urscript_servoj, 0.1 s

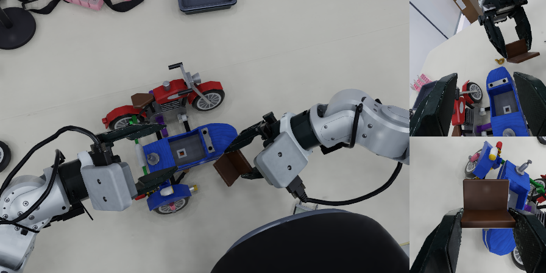R joints -42 -71 42 -28 21 4 49, 223 -42 119, 3 75 -66, 82 35 45, 42. L joints -31 78 -33 -16 -40 -24 -42, 247 59 190, 17 -95 -25, -84 -1 -54, 53. Camera 76 54 684, 33 -10 -94, -28 -96 0
servoj([-0.7275, -1.2400, 0.7271, -0.4822, 0.3681, 0.0643, 0.8624]) # right
rq_move(126) # right
servoj([-0.5471, 1.3553, -0.5820, -0.2708, -0.7004, -0.4209, -0.7395]) # left
rq_move(89) # left

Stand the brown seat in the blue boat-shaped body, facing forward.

servoj([-0.6942, -1.2321, 0.6519, -0.4101, 0.4518, -0.0598, 0.8244]) # right
rq_move(162) # right
servoj([-0.5395, 1.2879, -0.5801, -0.2463, -0.6201, -0.4999, -0.7174]) # left
rq_move(87) # left
